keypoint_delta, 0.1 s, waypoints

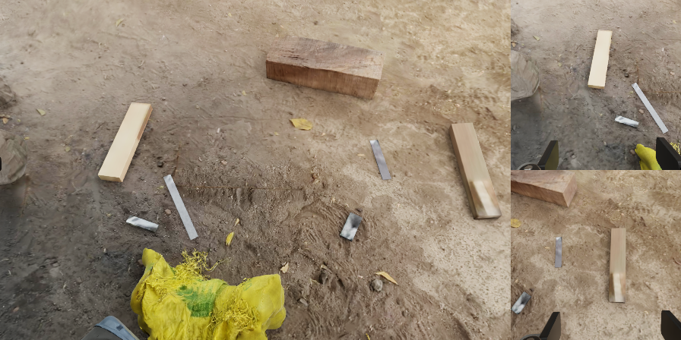R 603 482 321, -1 86 51, 100 -1 4, 88. L -460 476 285, -5 87 50, 100 5 2, 88. Camera 1056, -2 87 49, 100 2 0

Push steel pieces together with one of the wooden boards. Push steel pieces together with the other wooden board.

R510520530
